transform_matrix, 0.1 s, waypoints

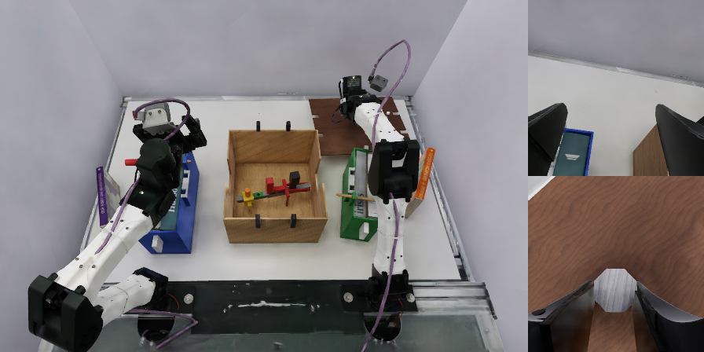R 584 -334 92, 57 -53 -63, -66 -75 2, 32. L 372 224 310, 100 5 0, 5 -98 21, 86. Camera -162 15 944, 51 -1 -86, -1 -100 0
right matrix: 0.481 -0.663 0.573 0.584 -0.403 -0.748 -0.528 -0.334 0.779 0.023 -0.627 0.092; gripper: 0.032
left matrix: -0.016 0.051 0.999 0.372 0.205 -0.977 0.053 0.224 0.979 0.206 0.005 0.310; gripper: 0.086

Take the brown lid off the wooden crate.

right matrix: 0.439 -0.681 0.586 0.587 -0.395 -0.732 -0.555 -0.337 0.807 0.012 -0.590 0.085; gripper: 0.000
left matrix: -0.016 0.050 0.999 0.372 0.206 -0.977 0.052 0.224 0.979 0.206 0.006 0.310
